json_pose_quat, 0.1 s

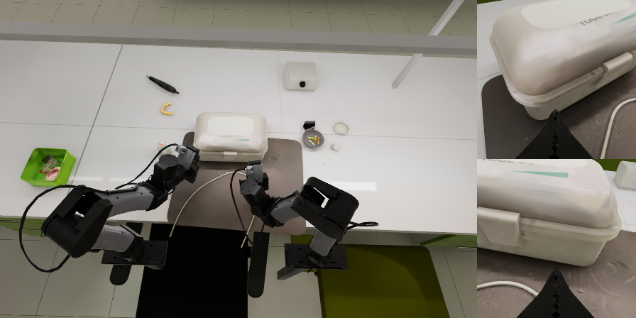R 298 -82 74, 93 14 -34, 17 -98 5, 0. L 320 116 104, 77 -46 -44, -52 -86 -1, 0. Camera -145 -26 971, 47 -1 -88, 2 -100 2
{"right": {"position": [0.298, -0.082, 0.074], "rotation": [0.026, -0.815, -0.084, -0.573], "gripper": 0.000}, "left": {"position": [0.320, 0.116, 0.104], "rotation": [0.140, 0.816, -0.230, 0.512], "gripper": 0.000}}

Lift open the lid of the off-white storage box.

{"right": {"position": [0.309, -0.065, 0.080], "rotation": [0.039, -0.793, -0.063, -0.605]}, "left": {"position": [0.324, 0.112, 0.114], "rotation": [0.146, 0.804, -0.225, 0.531]}}
